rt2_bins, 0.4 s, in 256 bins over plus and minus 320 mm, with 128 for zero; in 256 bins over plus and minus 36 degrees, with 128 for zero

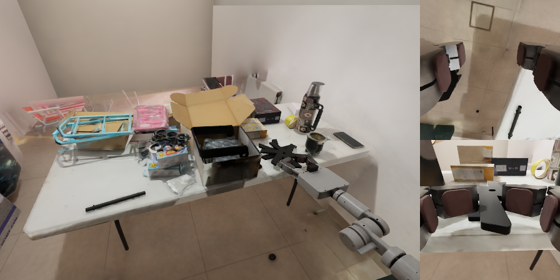R 861 -419 736, 95 30 -13, 29 -96 -4, 4. L 317 615 809, 1 0 -100, 88 48 1, 101. Base. Camera 55 -1 1364, 83 -1 -55, 0 -100 2

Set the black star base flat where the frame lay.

0 131 131 132 128 129 129 255 128 128 128 128 128 128 3 128 128 128
